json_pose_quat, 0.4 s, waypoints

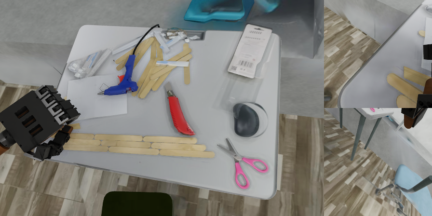R 335 -560 118, 79 -1 -61, 3 100 1, 150, tips -94 -46 167, -184 -207 116, -160 -231 111, -38 -91 42, -19 -109 35. L 627 260 7, 26 9 -96, 96 -17 24, 10, tips -98 86 136, -81 92 135, -54 105 135, -37 91 43, -18 109 35. Camera 435 -242 727, 34 28 -90, 21 -95 -22
{"right": {"position": [0.335, -0.560, 0.118], "rotation": [0.443, 0.013, 0.897, -0.002], "gripper": 0.150, "thumb": [-0.094, -0.046, 0.167], "index": [-0.184, -0.207, 0.116], "middle": [-0.160, -0.231, 0.111], "ring": [-0.038, -0.091, 0.042], "little": [-0.019, -0.109, 0.035]}, "left": {"position": [0.627, 0.260, 0.007], "rotation": [0.050, 0.754, 0.643, 0.128], "gripper": 0.010, "thumb": [-0.098, 0.086, 0.136], "index": [-0.081, 0.092, 0.135], "middle": [-0.054, 0.105, 0.135], "ring": [-0.037, 0.091, 0.043], "little": [-0.018, 0.109, 0.035]}}

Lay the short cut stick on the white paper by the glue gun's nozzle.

{"right": {"little": [-0.019, -0.109, 0.034]}, "left": {"position": [0.626, 0.284, 0.007], "rotation": [0.052, 0.758, 0.637, 0.130], "index": [-0.080, 0.091, 0.136], "middle": [-0.055, 0.106, 0.135], "ring": [-0.037, 0.091, 0.042], "little": [-0.019, 0.109, 0.035]}}
